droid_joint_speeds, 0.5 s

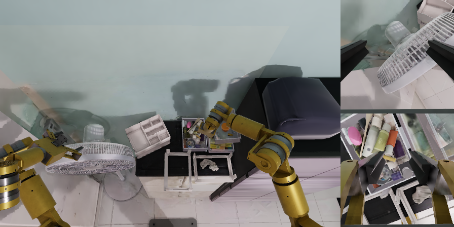R joints -144 -102 117 -59 146 62 80, 564 -161 135, 29 -6 -96, -42 -91 -6, 41. L joints -34 46 -40 -115 -111 135 -52, 400 458 439, 53 -1 -84, -51 -80 -32, 91. Camera 57 56 1273, 50 -2 -87, -1 -100 1

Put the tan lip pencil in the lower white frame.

[-0.31, -0.09, -0.12, 0.61, 0.17, 0.29, 0.26, 0.55, 0.00, 0.00, 0.00, 0.00, 0.00, 0.00, 0.00, 0.00]
